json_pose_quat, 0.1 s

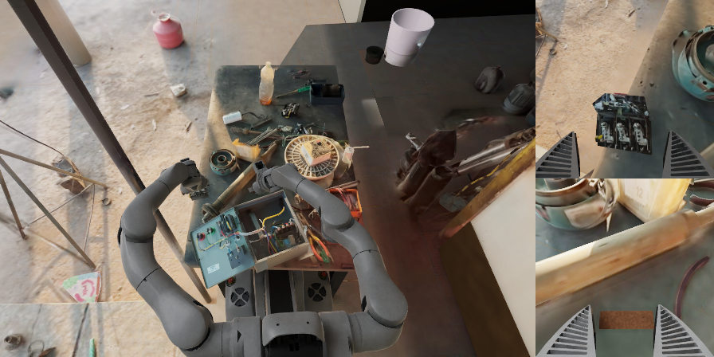R 715 63 25, 46 21 -87, 40 -91 0, 75. L 690 344 80, 39 13 -91, 32 -95 0, 105. Camera -112 46 1323, 56 -2 -83, -6 -100 -2
{"right": {"position": [0.715, 0.063, 0.025], "rotation": [0.055, -0.945, -0.199, -0.253], "gripper": 0.075}, "left": {"position": [0.690, 0.344, 0.080], "rotation": [0.032, -0.964, -0.160, -0.209], "gripper": 0.105}}

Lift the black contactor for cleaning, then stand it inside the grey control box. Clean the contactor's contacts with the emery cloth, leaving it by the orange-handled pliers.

{"right": {"position": [0.716, 0.062, 0.024], "rotation": [0.054, -0.945, -0.198, -0.254], "gripper": 0.076}, "left": {"position": [0.690, 0.344, 0.081], "gripper": 0.106}}
